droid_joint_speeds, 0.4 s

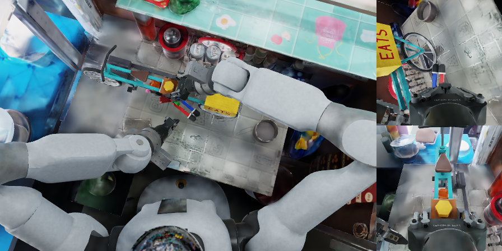R joints 70 58 -111 110 106 -20 -19, 459 8 248, 21 60 -77, 94 -33 -1, 54. L joints 107 63 -74 -138 -53 31 6, 353 -21 200, 42 -41 -81, -57 57 -59, 0. Camera 160 -41 1182, 17 -1 -98, -6 -100 0

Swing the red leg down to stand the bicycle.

[0.02, -0.01, 0.01, 0.07, 0.03, 0.00, 0.06, 0.61, 0.00, 0.00, 0.00, 0.00, 0.00, 0.00, 0.00, 1.00]
